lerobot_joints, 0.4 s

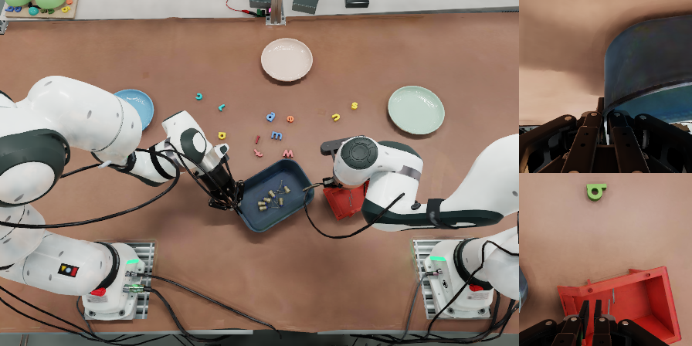R joints 29 -4 31 -151 -15 142 65, 232 -188 107, 12 -15 -98, 11 -98 17, 11. L joints -14 17 -29 -145 -60 132 -17, 163 140 59, -60 -45 -66, 49 -86 14, 5. Camera -50 57 1034, 33 1 -94, -1 -100 -2
{"right_j1.pos": 28.7, "right_j2.pos": -3.7, "right_j3.pos": 31.3, "right_j4.pos": -150.6, "right_j5.pos": -14.6, "right_j6.pos": 142.4, "right_j7.pos": 64.6, "right_grip.pos": 12, "left_j1.pos": -14.3, "left_j2.pos": 17.1, "left_j3.pos": -29.5, "left_j4.pos": -145.4, "left_j5.pos": -60.4, "left_j6.pos": 132.5, "left_j7.pos": -17.5, "left_grip.pos": 6}

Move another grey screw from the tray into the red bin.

{"right_j1.pos": 29.8, "right_j2.pos": 4.8, "right_j3.pos": 32.7, "right_j4.pos": -140.6, "right_j5.pos": -20.7, "right_j6.pos": 140.2, "right_j7.pos": 78.2, "right_grip.pos": 13, "left_j1.pos": -14.3, "left_j2.pos": 17.1, "left_j3.pos": -29.5, "left_j4.pos": -145.4, "left_j5.pos": -60.4, "left_j6.pos": 132.5, "left_j7.pos": -17.5, "left_grip.pos": 0}
